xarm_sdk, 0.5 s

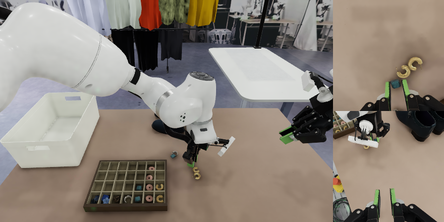R 310 -339 207, 22 53 -82, 92 -38 0, 22. L 378 -91 21, -1 0 -100, -86 51 0, 26. Camera -95 4 577, 82 0 -57, 0 -100 0
right.set_servo_cartesian([309.6, -339.2, 207.2, 179.9, -35.2, 67.4])
right.set_gripper_position(217)
left.set_servo_cartesian([377.8, -90.9, 21.4, 179.8, -0.2, -120.8])
left.set_gripper_position(254)

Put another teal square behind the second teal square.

right.set_servo_cartesian([309.6, -339.3, 206.9, 180.0, -35.2, 67.3])
right.set_gripper_position(210)
left.set_servo_cartesian([378.8, -91.5, 12.4, 179.9, -0.1, -120.9])
left.set_gripper_position(0)
